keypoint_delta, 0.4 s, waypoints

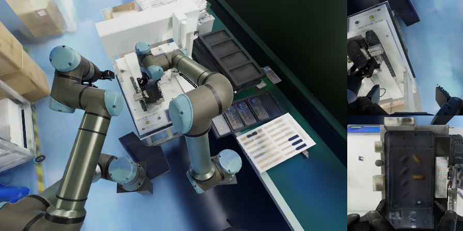R -150 951 706, 0 100 0, -92 0 -40, 75. L -336 671 540, -5 88 47, -100 -1 -9, 88. Camera 1097, 0 89 46, 100 0 0

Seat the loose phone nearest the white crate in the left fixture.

R501501499465501488528500515
